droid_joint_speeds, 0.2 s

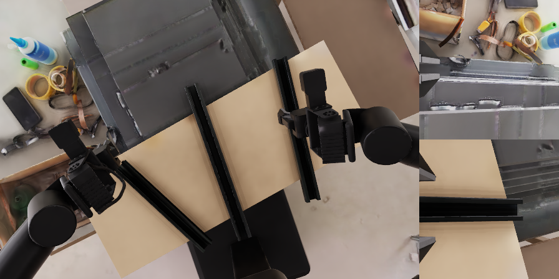R joints -80 -75 91 -127 -143 26 -69, 397 -260 80, 34 -3 -94, -10 -99 0, 67. L joints 85 118 73 -114 146 19 67, 469 241 87, 37 6 -93, 17 -98 0, 13. Camera 401 -39 910, 0 2 -100, -33 -94 -2

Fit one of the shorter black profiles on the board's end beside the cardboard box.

[0.06, 0.02, 0.03, 0.02, 0.10, -0.03, 0.06, 0.36, 0.00, 0.00, 0.00, 0.00, 0.00, 0.00, 0.00, 0.87]
